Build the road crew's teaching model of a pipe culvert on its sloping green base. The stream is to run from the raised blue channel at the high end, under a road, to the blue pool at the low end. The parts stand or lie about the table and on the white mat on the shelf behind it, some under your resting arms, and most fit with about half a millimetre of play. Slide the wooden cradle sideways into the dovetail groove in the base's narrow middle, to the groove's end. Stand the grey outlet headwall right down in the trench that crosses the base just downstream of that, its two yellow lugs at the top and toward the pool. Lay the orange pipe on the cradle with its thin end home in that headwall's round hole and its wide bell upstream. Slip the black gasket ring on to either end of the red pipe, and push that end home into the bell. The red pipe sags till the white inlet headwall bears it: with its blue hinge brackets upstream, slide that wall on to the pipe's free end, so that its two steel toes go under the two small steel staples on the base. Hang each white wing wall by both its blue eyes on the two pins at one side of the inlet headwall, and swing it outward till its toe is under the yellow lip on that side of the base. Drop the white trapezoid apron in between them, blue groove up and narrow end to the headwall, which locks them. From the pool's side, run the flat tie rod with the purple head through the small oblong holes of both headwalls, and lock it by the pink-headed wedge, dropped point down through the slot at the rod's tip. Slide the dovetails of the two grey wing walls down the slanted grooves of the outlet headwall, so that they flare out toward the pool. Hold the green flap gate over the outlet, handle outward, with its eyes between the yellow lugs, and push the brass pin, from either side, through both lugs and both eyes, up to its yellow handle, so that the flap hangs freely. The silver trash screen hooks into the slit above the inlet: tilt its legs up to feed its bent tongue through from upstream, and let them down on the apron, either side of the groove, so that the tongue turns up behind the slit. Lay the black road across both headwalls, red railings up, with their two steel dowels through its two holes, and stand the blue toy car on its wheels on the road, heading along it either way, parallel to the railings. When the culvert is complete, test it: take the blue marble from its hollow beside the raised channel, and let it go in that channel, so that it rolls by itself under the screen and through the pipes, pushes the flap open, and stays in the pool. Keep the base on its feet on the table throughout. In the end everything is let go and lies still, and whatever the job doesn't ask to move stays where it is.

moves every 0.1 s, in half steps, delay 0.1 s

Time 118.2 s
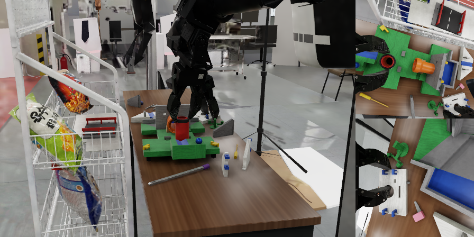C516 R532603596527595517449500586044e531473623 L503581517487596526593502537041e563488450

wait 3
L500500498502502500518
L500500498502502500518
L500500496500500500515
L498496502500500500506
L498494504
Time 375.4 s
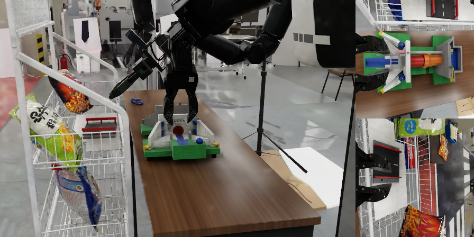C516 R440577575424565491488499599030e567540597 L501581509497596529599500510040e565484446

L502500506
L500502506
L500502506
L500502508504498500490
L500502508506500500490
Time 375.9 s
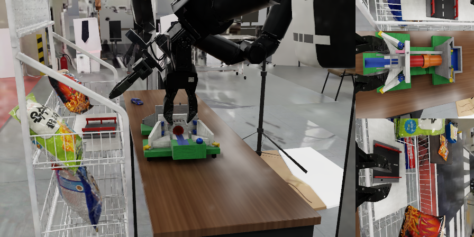C516 R440577575424565491488499599030e567540597 L501581510497596529599500511040e564484446

L500502510508500502490
L500504506508500502490
L500502504
hold
hold
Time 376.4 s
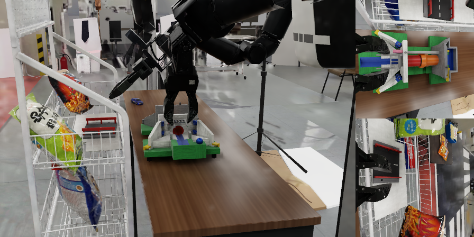C516 R440577575424565491488499599030e567540597 L501582512496594534599500511040e566486445

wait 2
L500502502506500500490
L500504502512500502490
L500506500516498502490
L500508500516498500490
L500506502516500500490
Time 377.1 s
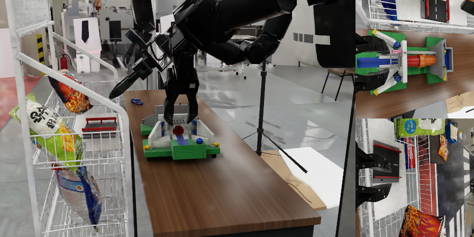C516 R440577575424565491488499599030e567540597 L501583512495591542599501511040e568489442

L500506500516500502490
L500506500516498502490
L500506500516498500490
L500506502516500500490
L500506500514500500490
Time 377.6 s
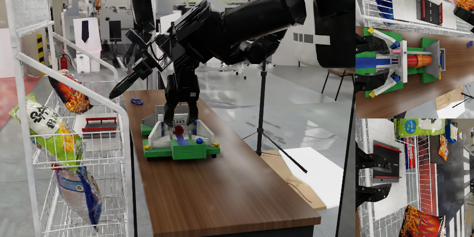C516 R440577575424565491488499599030e567540597 L501584513493583555599501511040e572493439

L500506500514498500490
L500506502514498502490
L500506500514500502490
L500506500514500500490
L500506500514498500490
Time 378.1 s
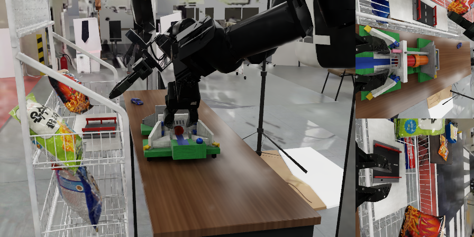C516 R440577575424565491488499599030e567540597 L501585514492576565599501511040e575498438

L500506502516498500490
L500506500514500500490
L500506500512500500490
L500504504512498502490
L500504504514498502490
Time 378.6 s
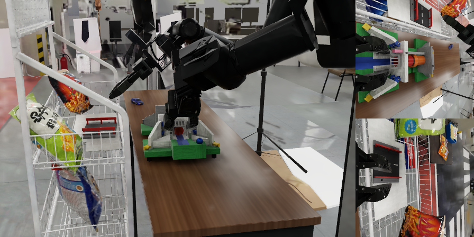C516 R440577575424565491488499599030e567540597 L501586514492567573599501511040e577503439

L500504502514500500490
L500506502512500500490
L498504502512500500490
L500504504514500500490
L500504502508498500490e508522508
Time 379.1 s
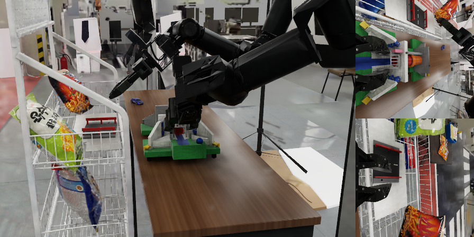C516 R440577575424565491488499599030e567540597 L501587515491558581599501511040e578508441

hold
hold
hold
hold
L500500500500500500518
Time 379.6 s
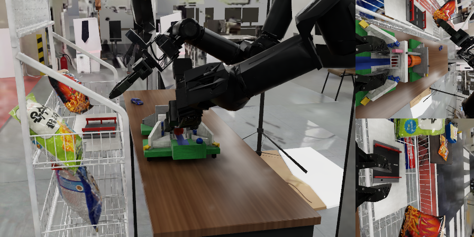C516 R440577575424565491488499599030e567540597 L501587515490556582599500512040e579510442

L500500500500500500518
L500500500500500500516
L500500500500500500507
hold
hold
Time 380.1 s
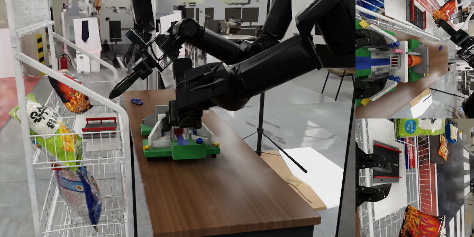C516 R440577575424565491488499599030e567540596 L501587515490556582599500512057e579510442

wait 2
R494506472 L502492496
R486510442 L502484492
R487514418 L500478488
R490510448e484490502 L496480494
R492520456e484492508 L500478488
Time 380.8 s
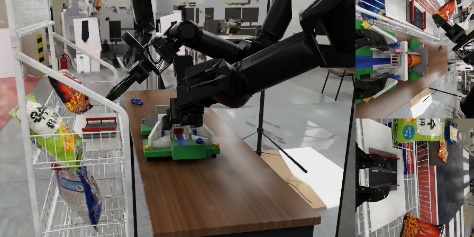C516 R438578565424565491488500599030e564539592 L501585513490557582599500512057e580509439

R486530454 L506472482496500500500
R488538430 L508466474
R494526452 L504472488
R494530458e482488502 L512478478494498500500
R490540454e476484500 L522472466488498498500
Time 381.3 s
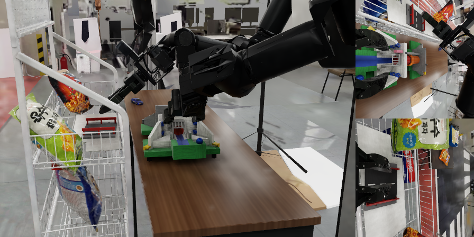C516 R435584553424564491488500599030e561536590 L503579508490559580599500512057e583504434

R490552444 L522462454486496500500
R496538462 L514472474492498500500
R500516482 L520478468490498500500
Re490494520 L528482456486498498500
Re488494526 L524478450484496500500
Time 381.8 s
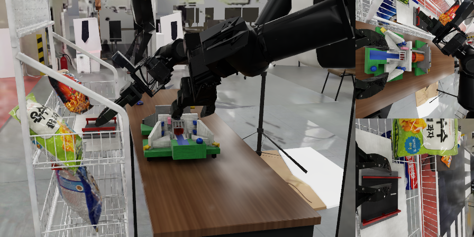C516 R433592545424565491488500599030e557533588 L508574499489567573599500516057e590496426

L514484474492498500500
R502500496 L514490482494500500500e520496490
L516498476492500498500e520498490
R502502498e490494522 L514496476494498500500
Re486492528 L512498482494498500500
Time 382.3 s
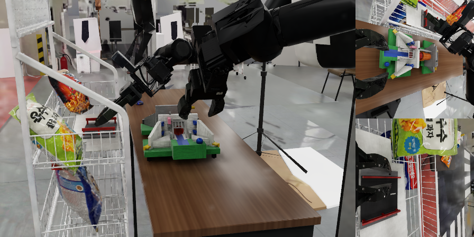C516 R433591545424565491488500599030e555532591 L513571491488573567598500518057e596492421

R498500506 L510498486
L506496488496500500500
R502502498 L506498486
L508498488496500500500
Re486490524 L508500488496498500500
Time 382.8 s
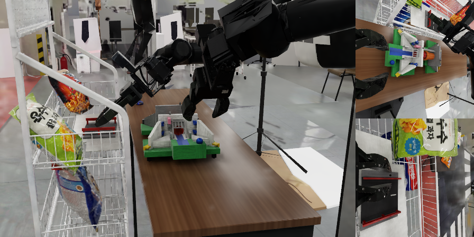C516 R433591544424565491488499599030e554531593 L515571487487576564598500519057e599491420

Re486488524 L504498492
R498500504 L502498496
R502502496
hold
hold
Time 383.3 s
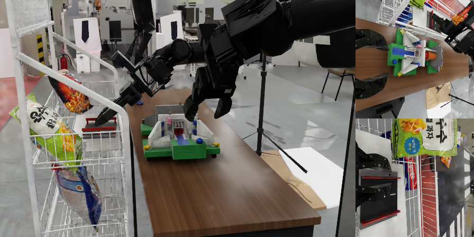C516 R433591545424565491488499599030e552530596 L516571485487577563598501520057e600490419

R500500504
hold
hold
hold
hold
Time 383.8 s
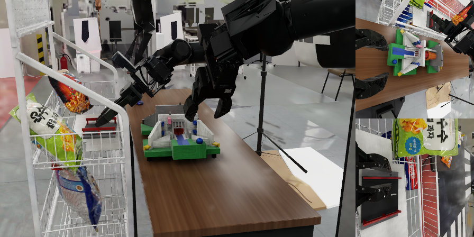C516 R433592545424565491488499599030e552530596 L516571485487577563598501520057e600490419

hold
R500510500
R500518500
R502524500
R502514496
R502512496e492492506
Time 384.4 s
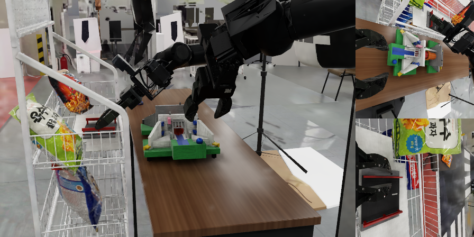C516 R433594545424565492489499599030e552530596 L516571485487577563598501520057e600490419

R500512496e490492508
R500518504
R502518500
R502514498
R502506496498500500471
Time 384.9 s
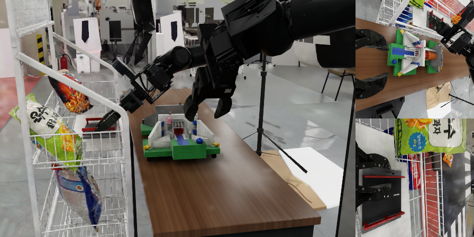C516 R433597545424565492489499599030e551528596 L516571485487577563598501520057e600490419

R502502496498500500471
R502502496500500500479
R502502498e496496504
R502502496e496496506
hold
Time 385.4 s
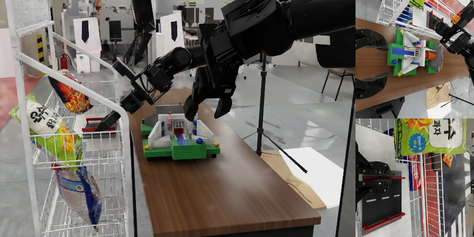C516 R433598545424564491489500599005e550528596 L516571485487577563598501520057e600490419

hold
hold
hold
hold
R502464500
R502428502
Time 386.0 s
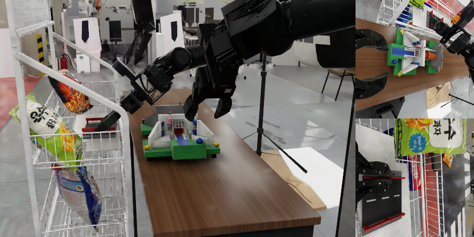C516 R434597545424565492489499599005e550528597 L516571485487577563598501520057e600490419

R504394494
R514386486
R536414478496498502496e504500540
R550442476e512508538
R558464478
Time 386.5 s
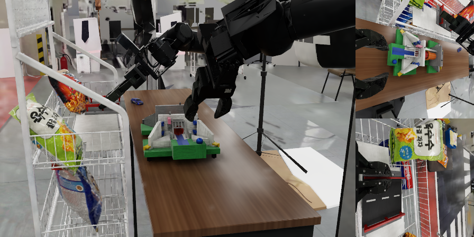C516 R439577544424565492490500599005e551528605 L516571485487577563598501520057e600490419

R566472472496496502496
R566474474
R566480478
R566478474
R568478476496500500496
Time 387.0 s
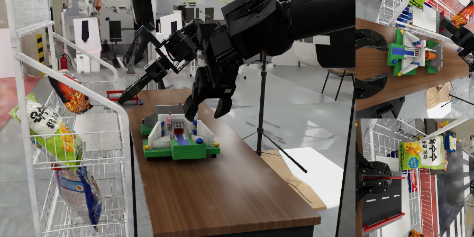C516 R455571539424565491489501599005e557533610 L516571485487577563598501520057e600490419

R568480474e522512516
R568480472e520510516
R568482474
R570484474496496500496
R570482474
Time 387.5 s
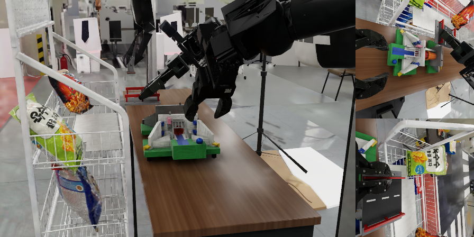C516 R472567534424565490489502599005e563537612 L516571485487577563598501520057e600490419

R570480474
R570482472
R566486472496498500496
R558490478
R550492482
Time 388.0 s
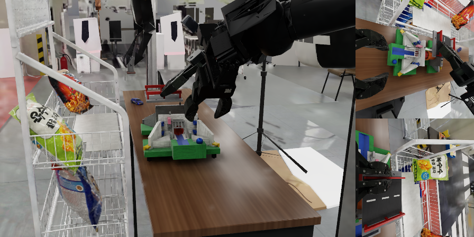C516 R488564529425565489488503599005e570541612 L516571485487577563598501520057e600490419

R540492482
R526492488
R516502492
R510512496496500502496
R510516494
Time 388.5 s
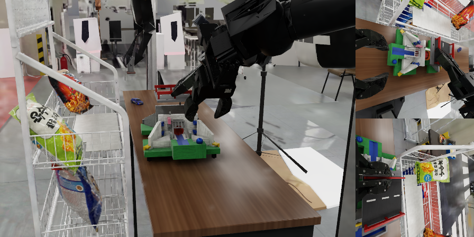C516 R495564527424564488488504599005e574543611 L516571485487577563598501520057e600490419

R508514498
R506512496
R506514498
R506514498
R504508498
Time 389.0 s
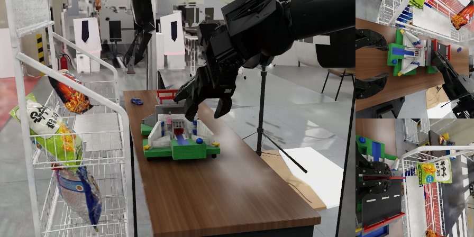C516 R497568526424564487488505599005e576544612 L516571485487577563598501520057e600490419

R502504498
hold
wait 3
R500504500
R500508500
R498512502
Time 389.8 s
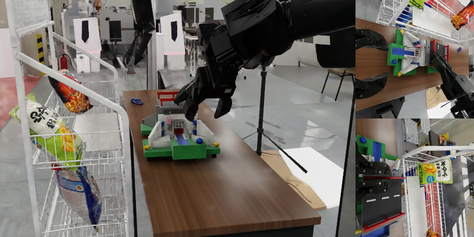C516 R497569526424564487488505599005e577544612 L516571485487577563598501520057e600490419

R498512502
R500508502
hold
hold
hold
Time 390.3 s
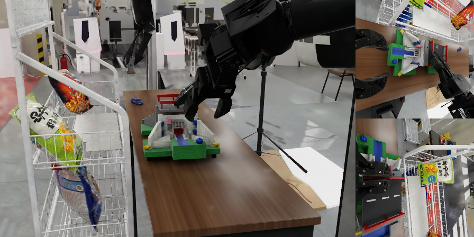C516 R497571526424564487488505599005e577544612 L516571485487577563598501520057e600490419

hold
R498502500
hold
R500504500
R500504500
R500506500
R500504500
R500504500
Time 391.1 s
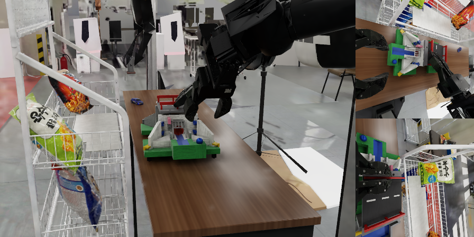C516 R497571526424564487488505599005e578544613 L516571485487577563598501520057e600490419

R500504500
R500508500
R500508500
R500508500e510504494
R498508498e510504492
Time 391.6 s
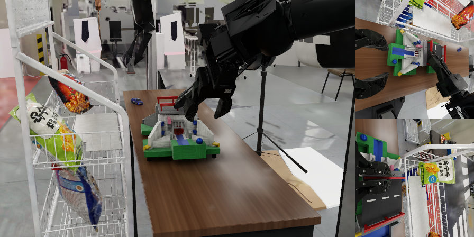C516 R497573526424564487487505599005e578544613 L516571485487577563598501520057e600490419

R500506500
hold
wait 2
R500502500502500500518
R500502500502500500518
R500500500500500500515
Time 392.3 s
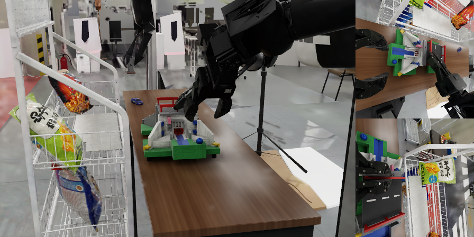C516 R497574526424564487488505599011e579545612 L516571485487577563598501520057e600490419

R500498498500500500506
hold
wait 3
R510478502
R520458502
R510440520498504500535
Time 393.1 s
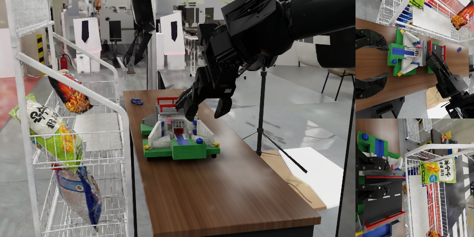C516 R498571526424564488488504599021e579545612 L516571485487577563598501520057e600490419

R496438542498508500535
R480462562498514500527
R474490568498516498511
R475506574500516496500
R484502550500510498500
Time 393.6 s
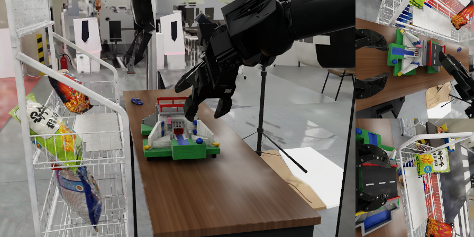C516 R496563538424565494497505600055e579544616 L516571485487577563598501520057e600490419

R484504548500510500500e520504510
R482508560498514498500e524504512
R477510574498518496500
R484504550500512498500
R484504550500510498500
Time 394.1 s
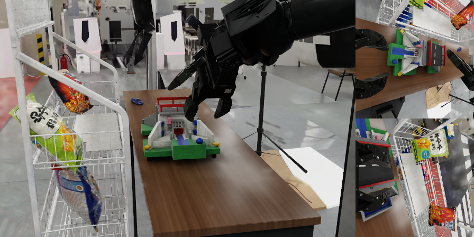C516 R491564552425567503508506599056e583544620 L516571485487577563598501520057e600490419

R480508560500512498500
R473508576500516498500e518502512
R484508548500512498500e518506498
R486508548498512498500
R482510560498514496500
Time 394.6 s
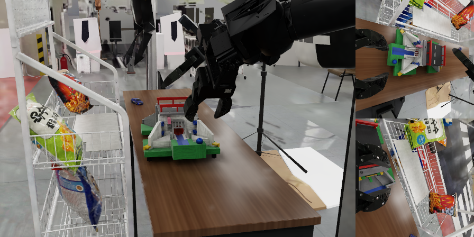C516 R486566566427568510519506598056e585544623 L516571485487577563598501520057e600490419

R475510576500516496500
R482506552500512498500
R484508552500512498500e508502500
R482510560500514498500e508502500
R475510574500516496500
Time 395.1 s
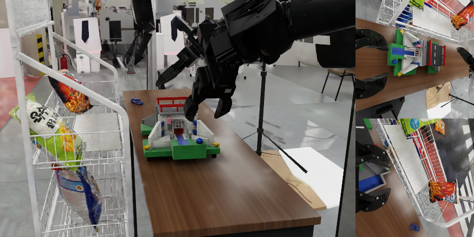C516 R482567580430569518530506595056e585543625 L516571485487577563598501520057e600490419

R484506550500510498500
R482504552500512498500
R480508560500514498500
R475508576500516498500
R484506550500510498500
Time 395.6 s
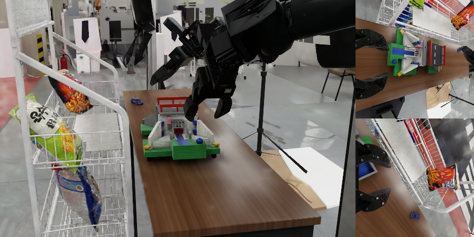C516 R477569594434571525540505591056e585542627 L516571485487577563598501520057e600490419

R482506552500512498500e496500498
R478506560500514498500e494500498
R475506574500516498500
R484504548500510498500
R482506550500512498500
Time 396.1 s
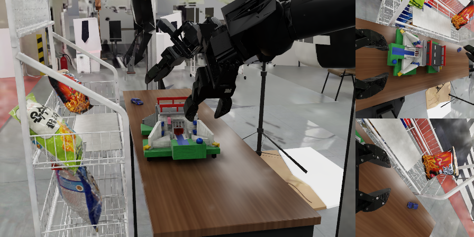C516 R472571609439572532550504586056e583541629 L516571485487577563598501520057e600490419

R478508560498514498500
R475506576498516498500
R484502552500512498500
R482504550500512498500
R480508560500514498500
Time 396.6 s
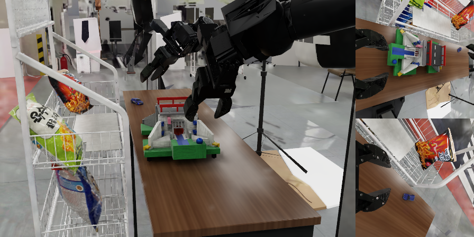C516 R467572622444574538559503580056e580539630 L516571485487577563598501520057e600490419

R475508576500516498500
R484504552500510498500
R484502552500512498500
R478506560498514498500
R473506574498516498500
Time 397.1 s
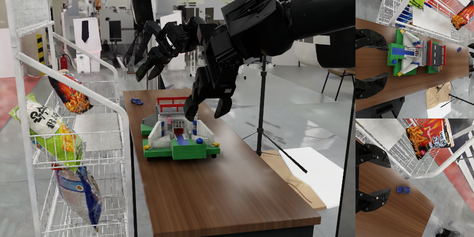C516 R463574636450575544568502574056e575537631 L516571485487577563598501520057e600490419

R484502552500512498500
R484508550500512498500
R480516560500514498500
R478520572500516498500
R486512548500510498500
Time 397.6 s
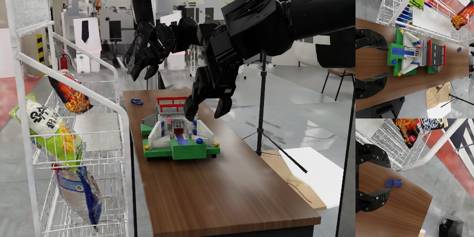C516 R457578652458576549577501564056e569533632 L516571485487577563598501520057e600490419

R490528538500508498500
R488550536500508500500
R492562538500508498500
R496542522
R498534508
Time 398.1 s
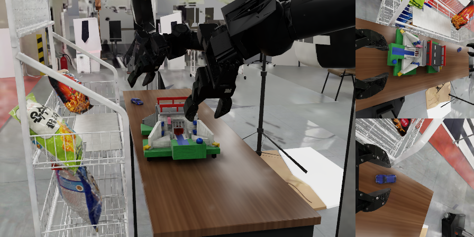C516 R455587660461577551580500560056e565531631 L516571485487577563598501520057e600490419

R498534502
R502540498
R502532500
R500524500
R500518500
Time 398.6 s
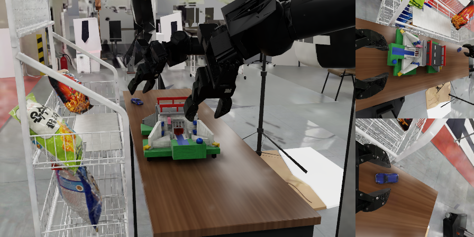C516 R454594661462577551580500560056e564531630 L516571485487577563598501520057e600490419

R500516500
R500516500
R500516500
R498516500
R498510500
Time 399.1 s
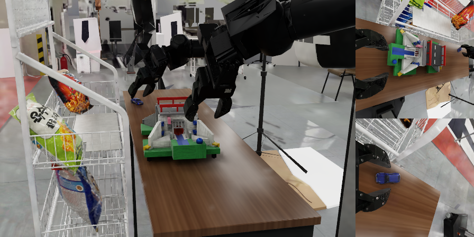C516 R454598661462577551580500559056e564532629 L516571485487577563598501520057e600490419

hold
hold
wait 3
R500508502
R498512502
R498516504
